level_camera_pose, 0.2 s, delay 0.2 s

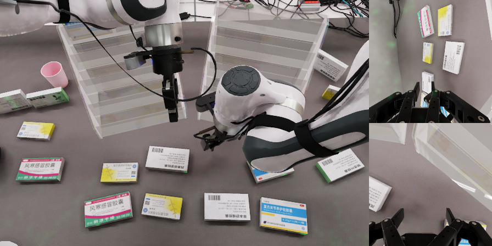R 98 725 362, 2 99 13, 93 -6 37, 88. L -49 579 371, 8 77 -64, 1 64 77, 29. Camera 799, -3 86 52, 100 4 0
R524681341502599513593494537088 L488645343508577436501564577029

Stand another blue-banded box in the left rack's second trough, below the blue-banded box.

R534679335508599512600492498088 L488645343508577436501564577028
